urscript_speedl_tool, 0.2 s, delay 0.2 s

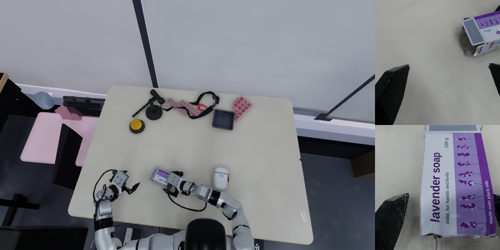R -91 1096 199, -73 60 31, 40 2 92, 81. L -254 1019 199, 50 64 59, 77 -1 -63, 81. Camera 1116, 0 91 42, 100 0 0

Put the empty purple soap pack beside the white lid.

speedl(in_tool([-0.001, -0.003, -0.003, 0.00, 0.00, 0.00]), a=5) # right
rq_move(0) # right
speedl(in_tool([0.000, 0.000, 0.000, 0.00, 0.00, 0.00]), a=5) # left
rq_move(1) # left
